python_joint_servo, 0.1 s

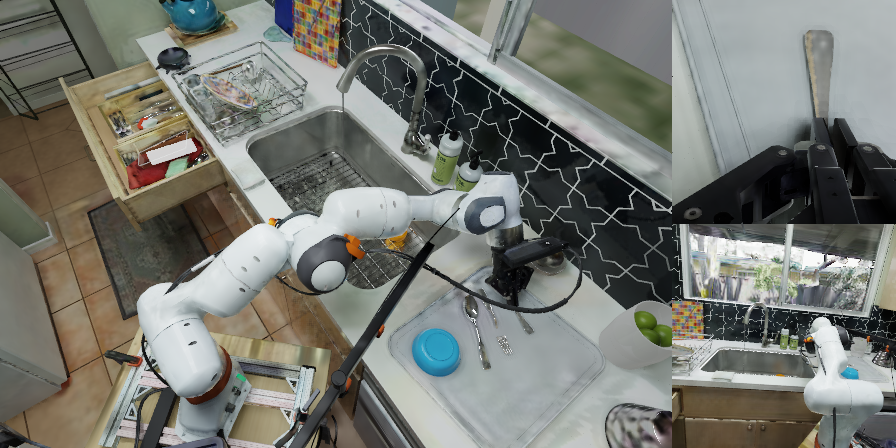R joints -45 61 -26 -52 -17 107 -84, 273 -747 261, -58 -32 -75, -48 87 0, 10. Camera -243 -364 1238, 58 9 -81, 16 -99 0
arm.servo_j([-0.790, 1.057, -0.458, -0.908, -0.300, 1.874, -1.459])
arm.gripper.move(0.010)

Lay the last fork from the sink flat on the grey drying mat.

arm.servo_j([-0.791, 1.056, -0.460, -0.906, -0.300, 1.873, -1.458])
arm.gripper.move(0.003)
